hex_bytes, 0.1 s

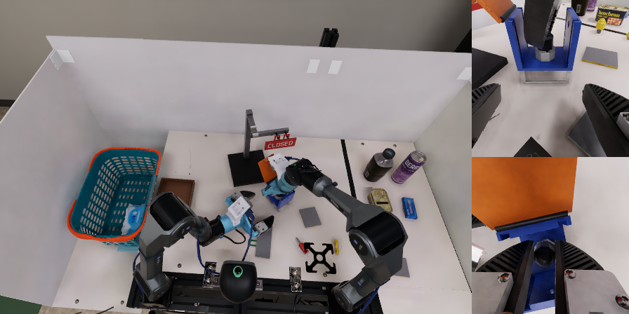R 164 876 464, -11 96 26, 92 0 39, 23. L 98 912 414, 78 34 53, 56 0 -83, 96. Camera 952, 1 82 57, 100 -1 0

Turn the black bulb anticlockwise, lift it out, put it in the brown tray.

80080080083E7F9715FFF800800800800800800000
